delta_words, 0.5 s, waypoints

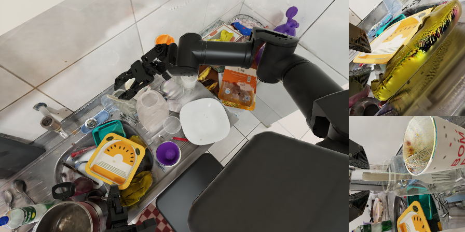R -230 636 312, -79 49 -37, 42 0 -91, 39. L -256 769 -49, -42 60 68, -32 61 -73, 27. Camera 925, 0 95 32, 100 0 0

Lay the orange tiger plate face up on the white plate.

R right 35 up 51 away 20 tipaway 0 open 1 L left 26 down 33 away 38 tipaway 1 ccw 1 tipleft 1 close 3
